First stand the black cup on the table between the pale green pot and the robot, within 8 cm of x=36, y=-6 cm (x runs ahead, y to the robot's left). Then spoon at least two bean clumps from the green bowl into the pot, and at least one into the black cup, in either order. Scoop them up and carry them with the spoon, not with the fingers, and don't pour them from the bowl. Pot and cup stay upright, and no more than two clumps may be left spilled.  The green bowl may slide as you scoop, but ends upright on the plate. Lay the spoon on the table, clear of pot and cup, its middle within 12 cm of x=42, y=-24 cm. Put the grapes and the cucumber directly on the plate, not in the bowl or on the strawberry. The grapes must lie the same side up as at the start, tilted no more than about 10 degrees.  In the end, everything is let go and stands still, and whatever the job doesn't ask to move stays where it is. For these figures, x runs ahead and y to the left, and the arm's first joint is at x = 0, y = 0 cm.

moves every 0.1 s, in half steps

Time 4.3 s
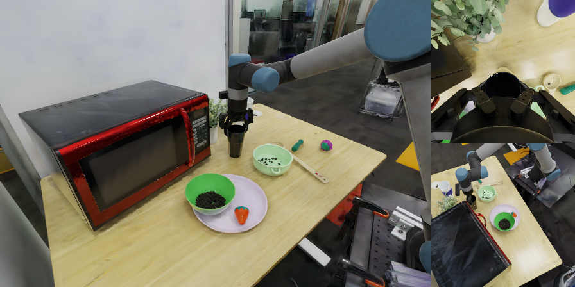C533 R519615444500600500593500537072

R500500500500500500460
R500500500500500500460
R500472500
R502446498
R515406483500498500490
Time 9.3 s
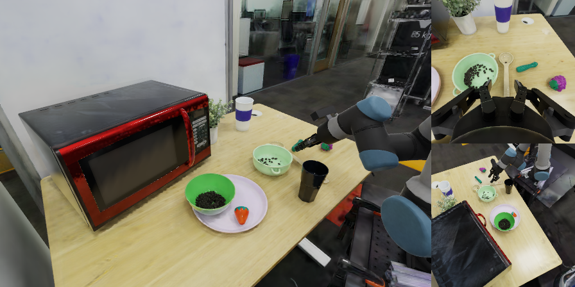C533 R582618426467576556586500551050

R511536553520498511487
R505522530511498506500
R502512514505500503500
R501506508
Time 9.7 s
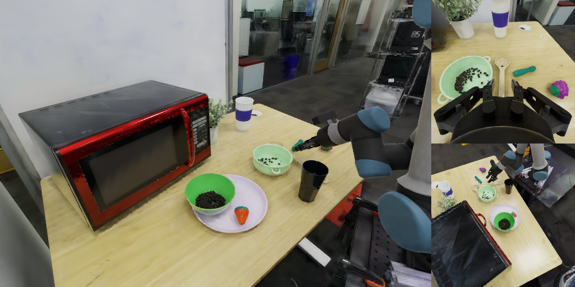C533 R584621431464571560586500551042

R501504504
R499502504
hold
hold
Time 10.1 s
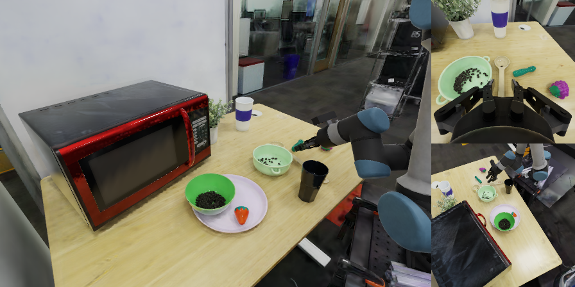C533 R584622431464571561586500551042

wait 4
R502510489
R505522481
R506536477
R506550477
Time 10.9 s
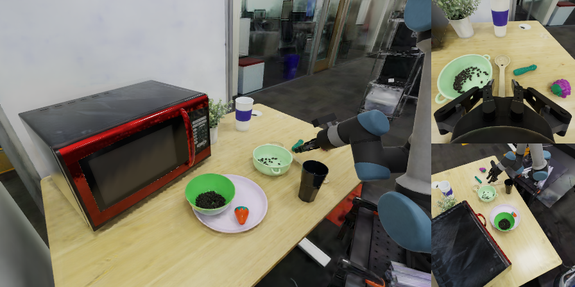C533 R584624430464571561586500551042

R505560481
R504568487
R503564491
R503558495
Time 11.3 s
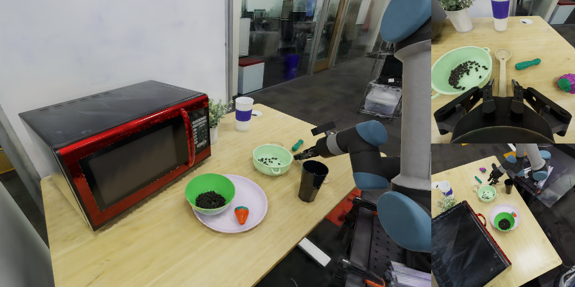C533 R584631428464571561586500551042

R503542495
R502526498
R502514500500500500460
R502506500500500500460
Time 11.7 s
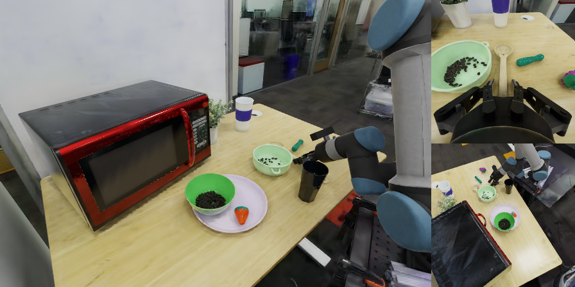C533 R584635428464571560586500551042

R502504500500500500460
hold
R502500502500500500466
R502500500500500500480
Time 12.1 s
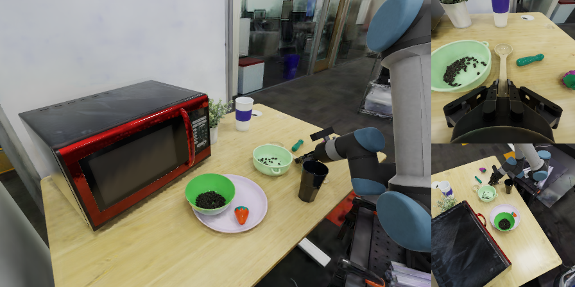C533 R584635428464571561586500551019

R502500500500500500481
R500500500500500500481
R500500500500500500481
hold
R505478507
R511456514
R508416513
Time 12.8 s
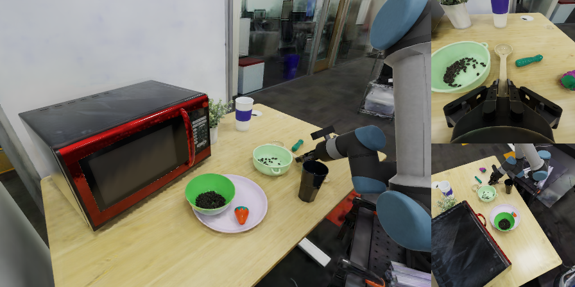C533 R585634429464571560586500551019

R506384509
R483346483492506499490
R460320458484512499490
R425312422471520499490
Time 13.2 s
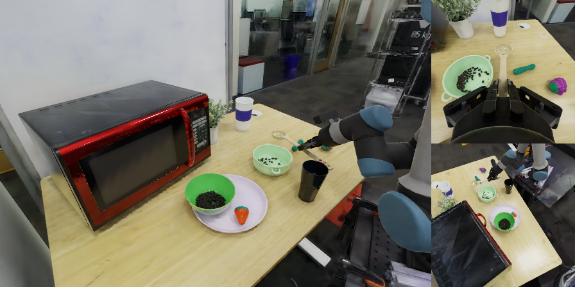C533 R583618428465573559587502549019

R395310391461528499490
R374332364457530498490
R361354346459528497490
R353382337463526497490
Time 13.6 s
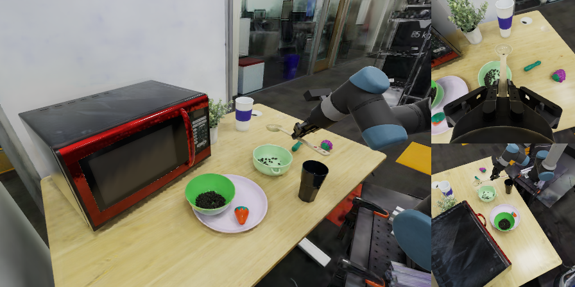C533 R569598414472583548592509538019

R350404332467522498490
R348420332469522497490
R348432334471520499490
R347440336471520499490
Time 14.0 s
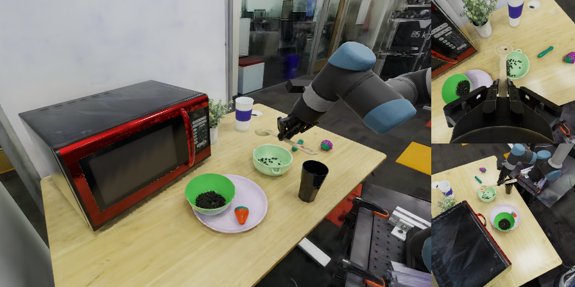C533 R551589395477589538595513528019

R345446337469522499490
R345454339467522498490
R344460341467522498490
R344468343465524498490
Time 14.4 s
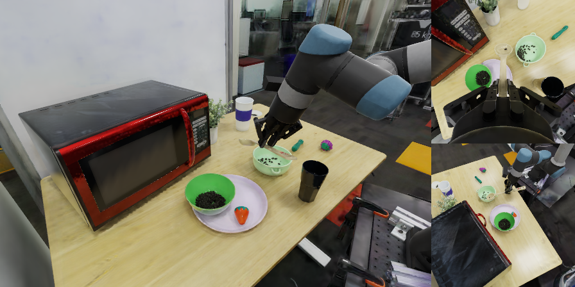C533 R532583376480594528597515517019

R342476345465524498490
R343486349463524498490
R343494351463524497490
R349502358463524497490
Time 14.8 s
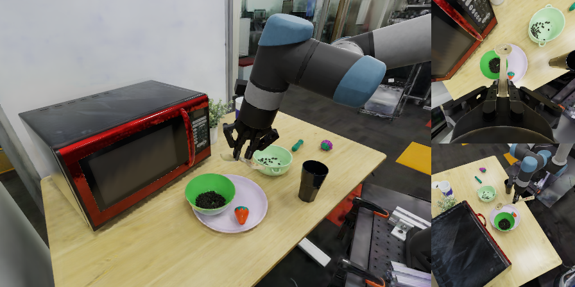C533 R513581358483597515599516505019

R354510366463524497490
R381512391469520497490
R405512413475516498490
R439508442486510499490
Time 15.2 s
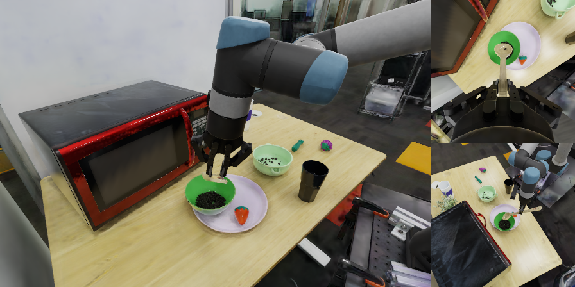C533 R498583344485599503599515494019

R463506464492506499490
R480502479
R490500490
R495498493
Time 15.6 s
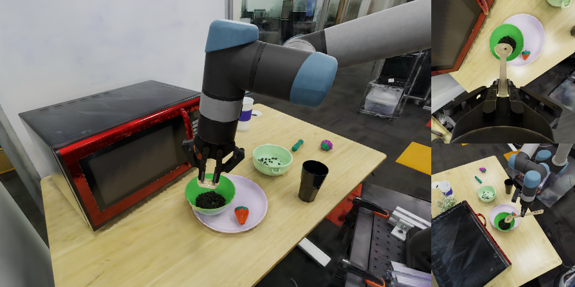C533 R495583341485599501599515492019

R495498497
R497498496
hold
hold
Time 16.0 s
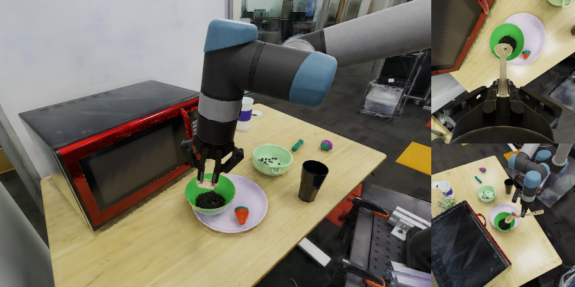C533 R494583341485599501599515492019

hold
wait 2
R504492511483500505490
R506486523467500508490
R512478545442500515490
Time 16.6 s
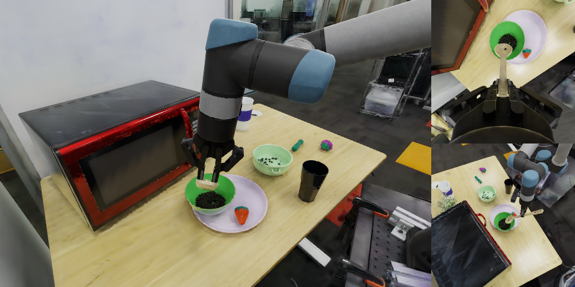C533 R495583342484599495598515491019

R517474560424500518490
R520474576411500522490
R520476588403502526490
R521488596399502526490
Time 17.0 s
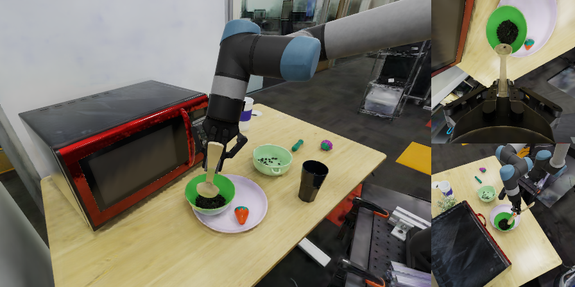C533 R497581349478589461597518486019

R522498602397504527490
R523514606395504527490
R524526610395504527490
R519540594411504524490
